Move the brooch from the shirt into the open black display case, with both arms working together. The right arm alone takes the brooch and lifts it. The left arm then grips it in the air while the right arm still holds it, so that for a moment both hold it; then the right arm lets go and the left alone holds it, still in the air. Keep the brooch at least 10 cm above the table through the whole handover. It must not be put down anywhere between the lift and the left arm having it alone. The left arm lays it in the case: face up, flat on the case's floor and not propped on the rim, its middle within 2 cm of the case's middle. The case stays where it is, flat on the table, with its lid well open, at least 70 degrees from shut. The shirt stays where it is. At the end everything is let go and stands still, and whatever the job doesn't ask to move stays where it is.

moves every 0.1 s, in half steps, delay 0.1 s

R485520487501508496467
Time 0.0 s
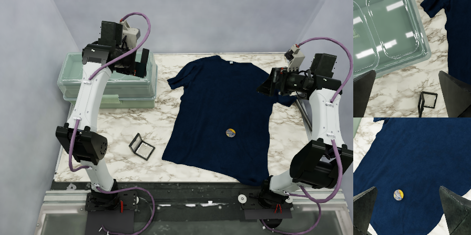C561 R586683390448555565585534540088 L460672403525574562594496467092

R468542473504516490467
R472538474506514492476
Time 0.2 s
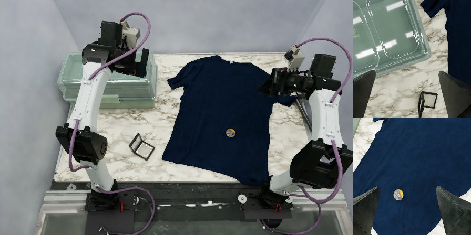C561 R583689385450558564587535536060 L460672403525574562594496467092

R468528481514518486500
R477520497523524483500
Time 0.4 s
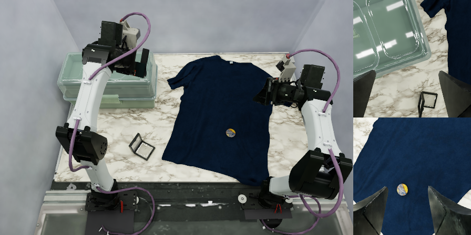C561 R580690383451558565587533535059 L460672403525574562594496467092

R469544488520528480500
R475530494517522486500
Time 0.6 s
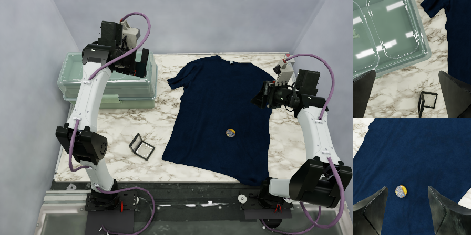C561 R577696379457560568590529531059 L460672403525574562594496467092

R483524503520526486500
R487526507521532485500
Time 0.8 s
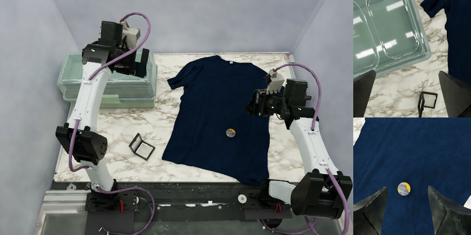C561 R574699377461560570592526529059 L460672403525574562594496467092

R479548496521534482500
R482530498520526486500
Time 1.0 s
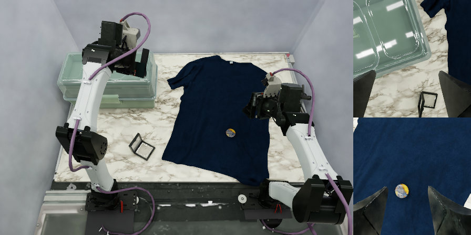C561 R570706373469561572595520524059 L460672403525574562594496467092

R490526507523530486500
R493526513524534487500
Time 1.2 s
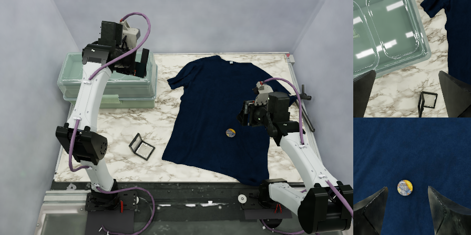C561 R569709372472561574596518522059 L460672403525574562594496467092

R484544501524538485500
R486530503520530489500
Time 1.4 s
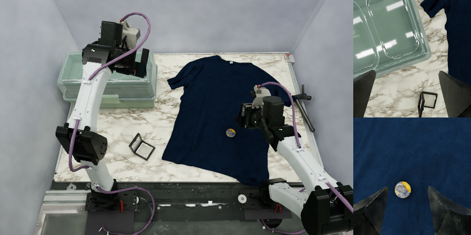C561 R566714370478561576598513518059 L460672403525574562594496467092

R496526510523534489500
R500520517527536490500
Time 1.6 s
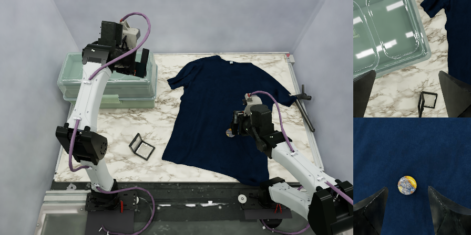C561 R564718368484561577599509514059 L460672403525574562594496467092

R496530513524534490500
R491534506520530492500
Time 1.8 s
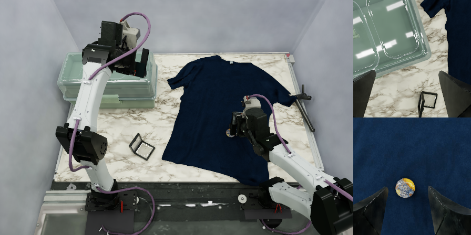C561 R562724367491560580600503508059 L460672403525574562594496467092

R503514514521528496500
R504502518523526500500
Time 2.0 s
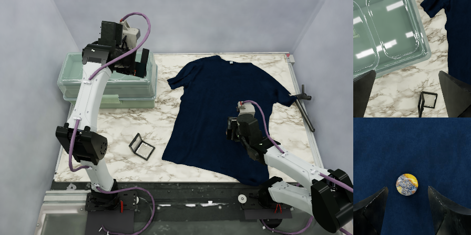C561 R562727366496558581600501504059 L460672403525574562594496467092

R503500517520520500500
R500502514517518500500
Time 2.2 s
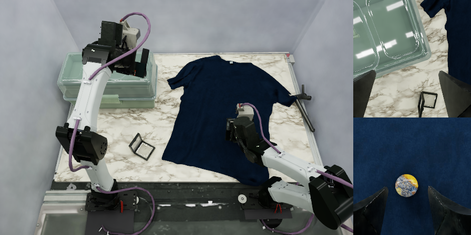C561 R562728367499556583600500501059 L460672403525574562594496467092

R498504513514514500500
R499504510513512502500
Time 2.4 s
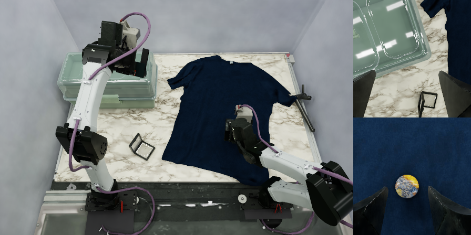C561 R561730366501556583600499499059 L460672403525574562594496467092

R500504508513512502500
R499504507513510502500
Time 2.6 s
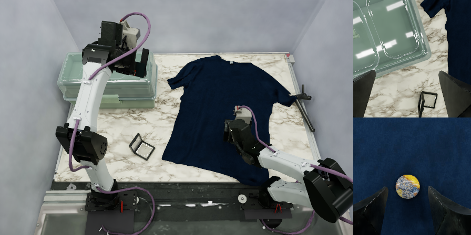C561 R561730366502555583600499498059 L460672403525574562594496467092

R499504507513510502500
R501498510511510503500
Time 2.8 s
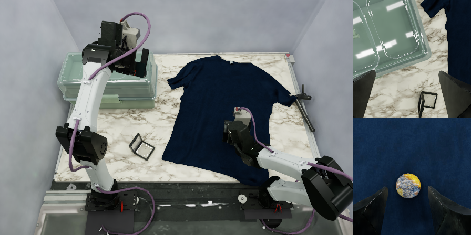C561 R561732366503555584600499498059 L460672403525574562594496467092

R503494511510508501500
R503490511510508501500
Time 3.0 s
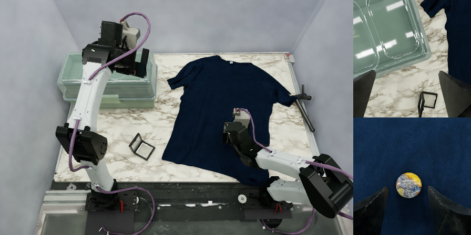C561 R561732366503554584600499497059 L460672403525574562594496467092

R503490511510506501500
R501490510510506501500
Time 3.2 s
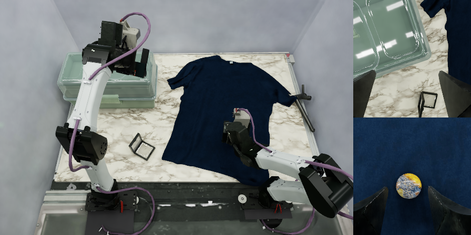C561 R561732366504554584600499496059 L460672403525574562594496467092

R501490510508506503500
R501492507507504501500
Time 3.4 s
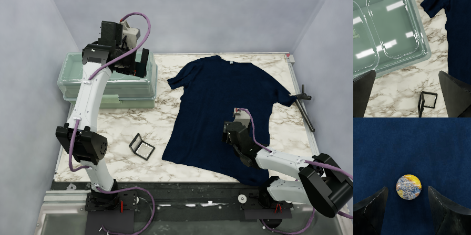C561 R561731367504552585600500495059 L460672403525574562594496467092

R503496503
hold
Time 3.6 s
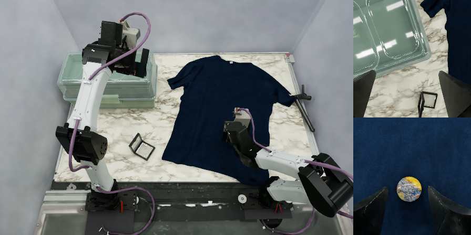C561 R561731367505551586600500494059 L460672403525574562594496467092

hold
hold
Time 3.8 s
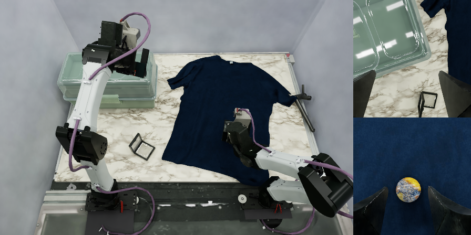C561 R561731367505551586600500494059 L460672403525574562594496467092

hold
R499510496
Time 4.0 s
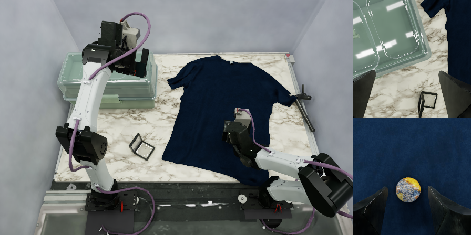C561 R561731367505551586600500494059 L460672403525574562594496467092

R499518493
R499522490
R500522494
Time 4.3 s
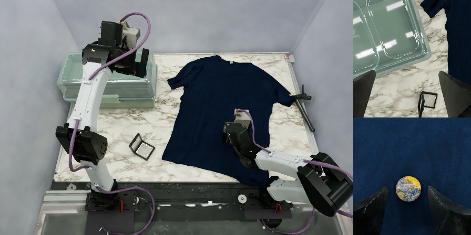C561 R561734366505551586600499495059 L460672403525574562594496467092

R499516501
R499512504
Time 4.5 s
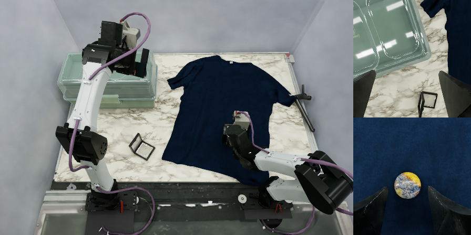C561 R561735366505552586600499495059 L460672403525574562594496467092

R499510504
R499506504
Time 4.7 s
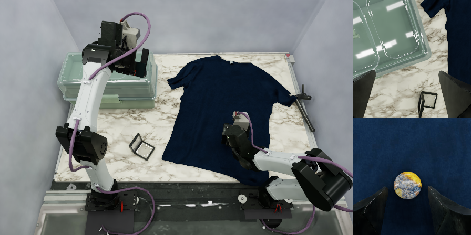C561 R561736366505552586600499495059 L460672403525574562594496467092

R499506504
R500506503
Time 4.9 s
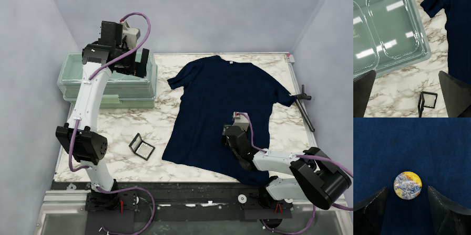C561 R561736366505551586600499495059 L460672403525574562594496467092

R501506501
R500504500
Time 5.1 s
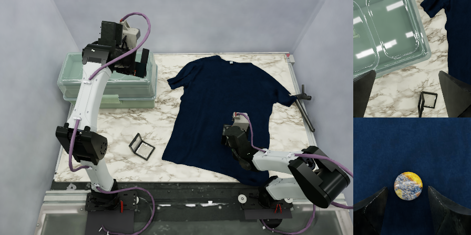C561 R561737366505551586600500495059 L460672403525574562594496467092

hold
hold
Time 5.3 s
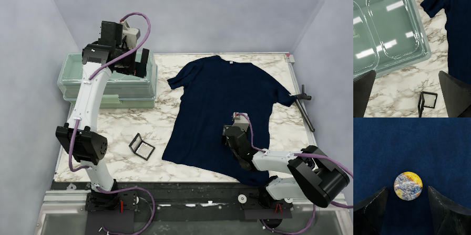C561 R561737366505551586600500494059 L460672403525575562594496467092

hold
R500502500499502499494
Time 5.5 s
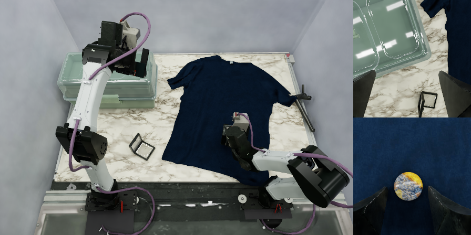C561 R561737366505551586600500494059 L460672403525575562594496467092

R500502500499502499494
R500502500500500500488
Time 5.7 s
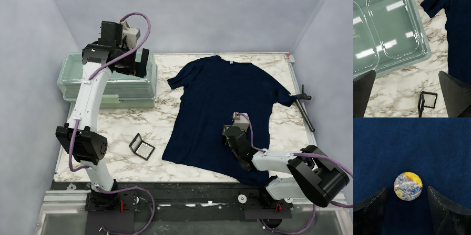C561 R561737366506550586600499493053 L460672403525575562594496467092

R497502500499498501488
R497502500499498501488
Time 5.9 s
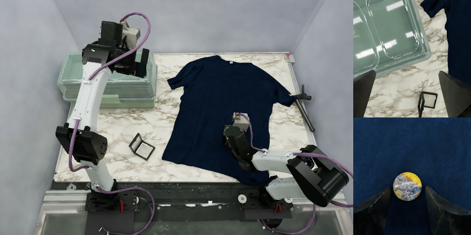C561 R561737366506550586600499493044 L460672403525575562594496467092

R497502500499498501488
R497502500499498501488
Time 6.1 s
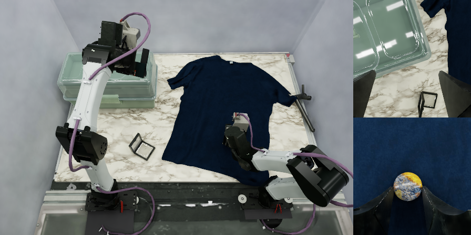C561 R561737366506550586600499493042 L460672403525575562594496467092

R497502500499498501494
R497502500499498501494
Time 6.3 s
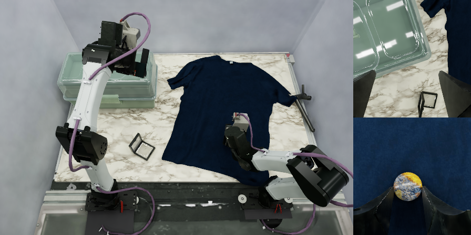C561 R561737366506550586600500493041 L460672403525575562594496467092

R497502500499498501494
R497502500499498501504
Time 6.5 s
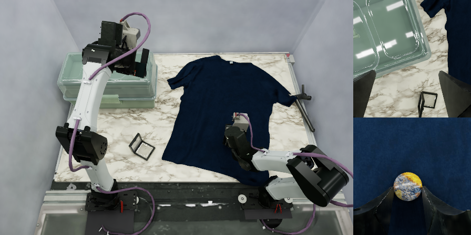C561 R561737366506550586600500493041 L460672403525575562594496467092

hold
hold
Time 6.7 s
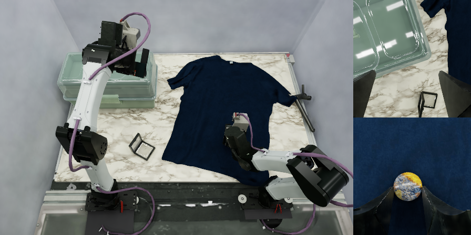C561 R561737366505550586600500494041 L460672403525575562594496467092

hold
hold
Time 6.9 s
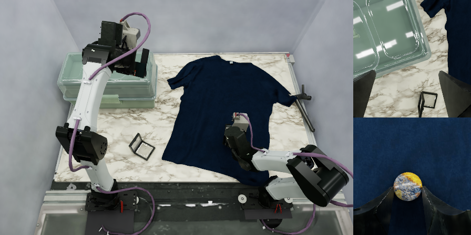C561 R561737366505550586600500494041 L460672403525575562594496467092

R494472497 L521500487496496501468
R489444497501500499500 L544502473493492501468
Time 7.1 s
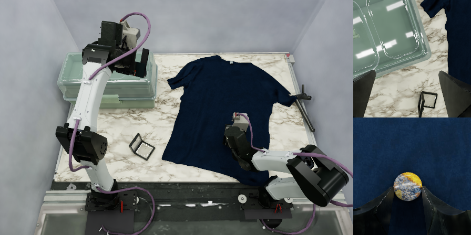C561 R561737366505551586600500494041 L459672403525575562594495468084

R470422496507498499500 L560504464489486503476
R455408497516500499500 L575502457489484503500
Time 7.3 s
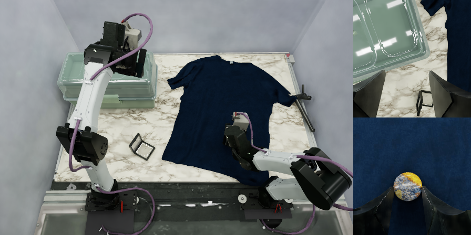C561 R558732366502550587600502496041 L464673400523577560595496469060

R452416494518502496500 L570500457489480503500
R453430493520506492500 L560502461490474504500
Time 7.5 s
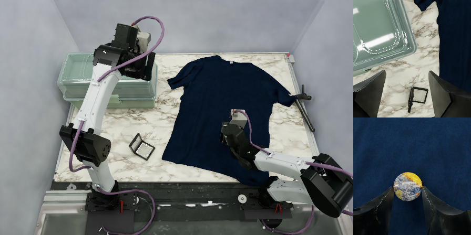C561 R552726365498547588600503501041 L471673396522578558595495470060

R453432495521510493500 L557510464487472504500
R449428500525512495500 L555516462487472504500
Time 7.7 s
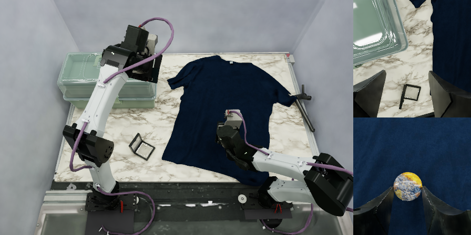C561 R545721364496543590600502504041 L478673392519581556597495474060

R443432502527514496500 L557520464486472506500
R442436504527514496500 L554524464487472507500
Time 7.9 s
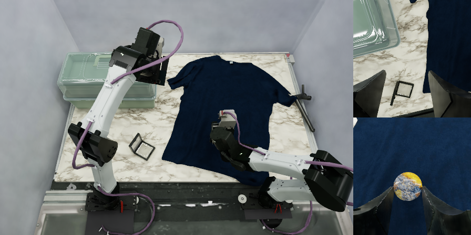C561 R539718363495539592600501505041 L484675389516583554598496478060

R441438505528514497500 L554524464489472506500
R433436509531512500500 L550532462489472506500
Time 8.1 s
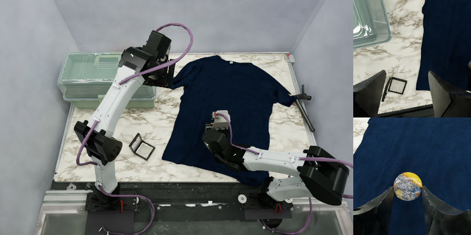C561 R533716363495535593600498505041 L489677386512585551598496482060

R431434512532512504500 L547536462489472506500
R426432514532512504500 L546536466489472506500
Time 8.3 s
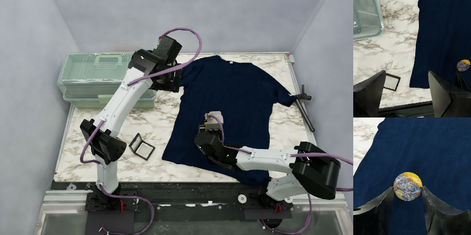C561 R528715363495532595600499506041 L493680383510586549599497486060

R425430518532512504500 L543544472490474507500
R429432519532510504500 L537546478491476506500
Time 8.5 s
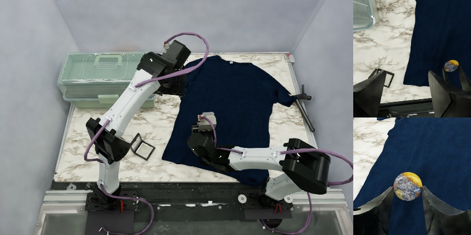C561 R521712364495527596600499506041 L497683381507588547599497490060

R440438519528510503500 L526546480493478507500
R455444517525510503500 L519540485494480506500
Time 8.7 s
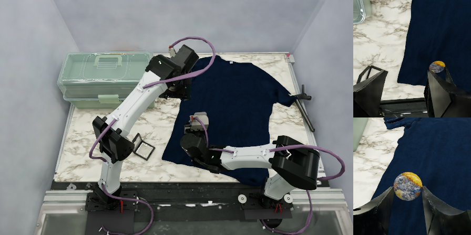C561 R515710365494521598600499506041 L501685379506589545600497494060

R470448512520510503500 L509536489494482508500
R477452511518510504500 L504536493496486507500
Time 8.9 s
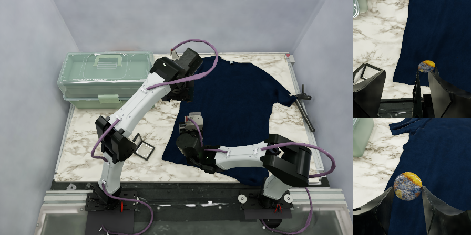C561 R511708366494517598600499506041 L503688378504590544600497498060

R483456511514510503500 L500536494496488507500
R483460511514508503500 L497532494497490508500
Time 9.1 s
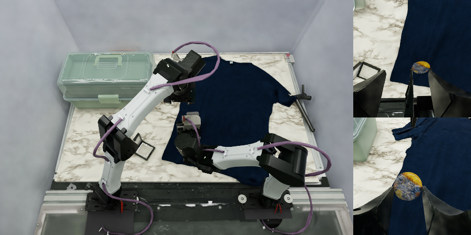C561 R509707367494515599600499506041 L503690377502591542600498499060

R484464510513508502500 L501524499500492506500
R487468510511508500500 L507520501503494503500
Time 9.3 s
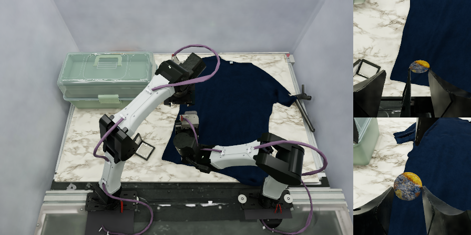C561 R508706368494513599600499506041 L503691376501591541600499501060

R489468508510508501500 L507522501501494504500
R487468507510506501500 L504522501501494504500
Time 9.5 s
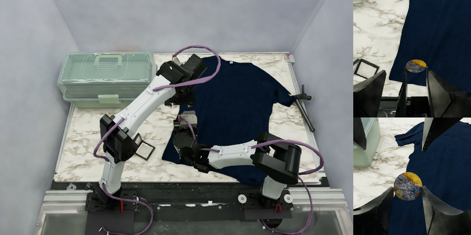C561 R507706368495512599600499506041 L504693376500591541600499501060

R490468507508506503500 L504516504503494503500
R494472506507508501500 L501516504504496504500
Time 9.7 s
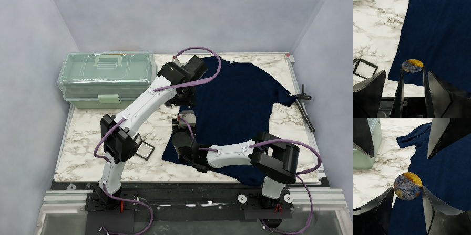C561 R505705369494510599600499506041 L504694376500591541600499502060

R499476501507508501500 L499512504504496504500
R501478501504508501500 L499508504504496504500
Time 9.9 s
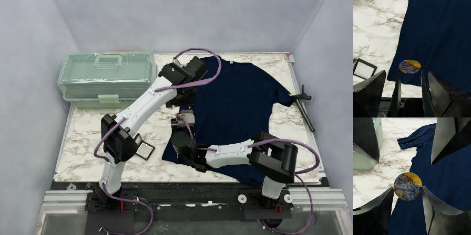C561 R505704369494510599600499506041 L504695376500591540600499502060

R504480499504508501500 L499502504504496504500
R504480499504506501500 L497500506504496504500
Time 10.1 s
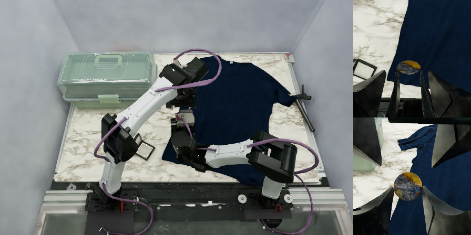C561 R505704369494509599600499506041 L504695376500591540600499502060

R504482499504506501500 L497500506
R504482499503506500500 L499500504
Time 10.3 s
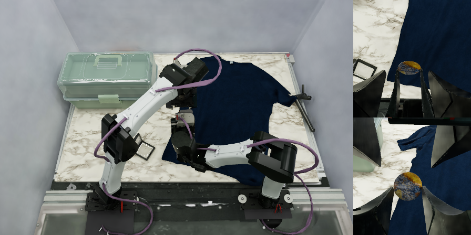C561 R505704369495509599600499505041 L504695376499591541600500503060

R503484500
R503490500
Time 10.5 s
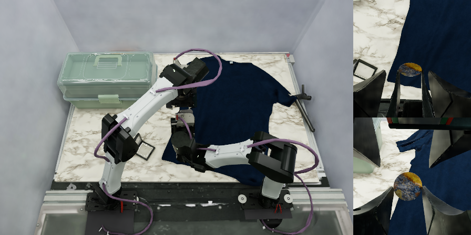C561 R505702369497508600600500503041 L504695376498591542600501503060

R503496500
hold
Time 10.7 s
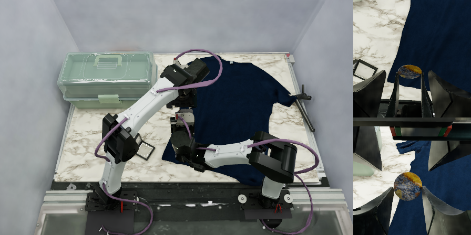C561 R505702369498508600600500502041 L504696376497591542600501504060

L499496499
L499496499
